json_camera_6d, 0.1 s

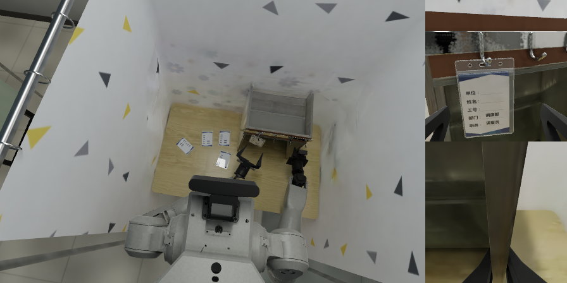R 477 46 1444, 15 -77 62, 99 16 -4, 12. L 215 47 1310, 51 -85 9, 86 50 -12, 89. Camera 1564, 1 -32 -95
{"right": {"position": [0.477, 0.046, 1.444], "rotation": [0.068, -0.615, -0.786, 0.987, 0.159, -0.039], "gripper": 0.012}, "left": {"position": [0.215, 0.047, 1.310], "rotation": [-0.061, -0.142, -0.988, 0.856, 0.502, -0.125], "gripper": 0.089}}

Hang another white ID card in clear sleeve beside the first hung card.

{"right": {"position": [0.477, 0.046, 1.444], "rotation": [0.069, -0.614, -0.786, 0.986, 0.161, -0.039], "gripper": 0.000}, "left": {"position": [0.206, 0.045, 1.308], "rotation": [0.010, -0.161, -0.987, 0.822, 0.564, -0.084], "gripper": 0.090}}
